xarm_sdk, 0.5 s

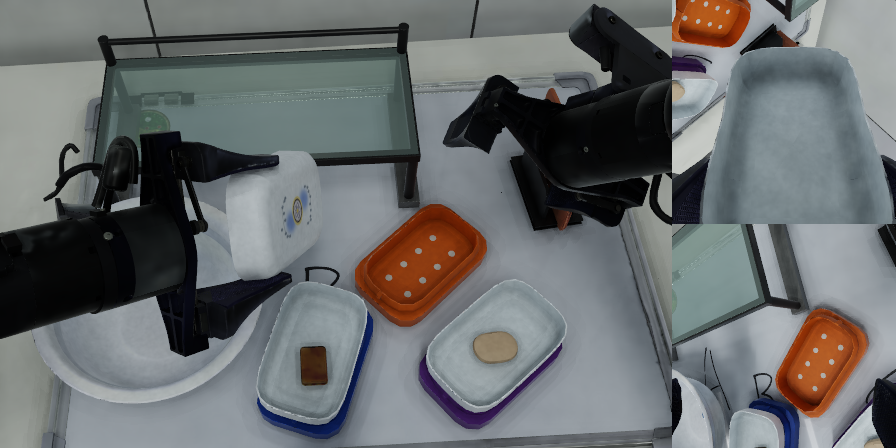R 374 -147 205, 44 38 -81, -26 -81 -52, 99. L 294 51 259, 47 -77 -43, 72 6 69, 77. Camera 2 7 729, 52 -2 -85, -5 -100 -1
right.set_servo_cartesian([373.8, -146.5, 205.0, -147.4, -14.9, -27.2])
right.set_gripper_position(841)
left.set_servo_cartesian([294.1, 51.5, 259.2, 122.1, 35.6, 51.5])
left.set_gripper_position(653)

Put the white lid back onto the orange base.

right.set_servo_cartesian([316.6, -50.3, 246.2, -129.5, 17.4, -45.3])
right.set_gripper_position(845)
left.set_servo_cartesian([293.8, 51.5, 259.3, 122.1, 35.6, 51.5])
left.set_gripper_position(555)
